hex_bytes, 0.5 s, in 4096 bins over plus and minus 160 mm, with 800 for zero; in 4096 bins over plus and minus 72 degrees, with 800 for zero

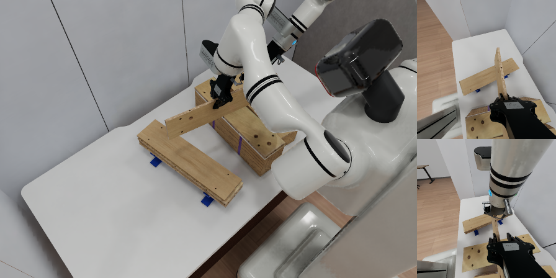R 117 716 707, -62 70 -34, -48 0 88, 35. L 18 753 645, -30 94 -17, -48 0 88, 8. Camera 1032, 0 82 57, 100 0 0

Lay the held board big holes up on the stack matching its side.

7BB7FF8D4802804802FFF7E78087F08048007F5FFF
